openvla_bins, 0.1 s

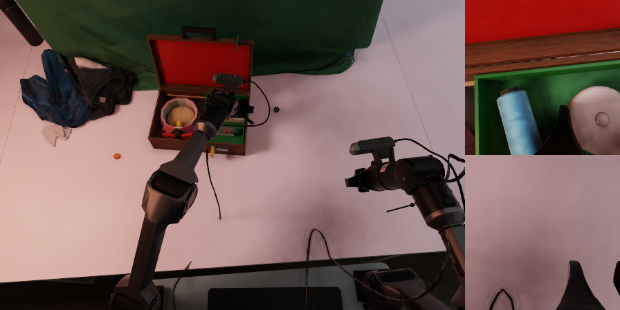R 332 61 776, -2 13 99, 99 -15 4, 32. L 1 -155 988, 13 -12 99, 98 17 -11, 50. Camera 903, -2 -42 -91

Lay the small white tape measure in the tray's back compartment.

128 128 128 128 128 128 83 127 129 128 128 128 128 160
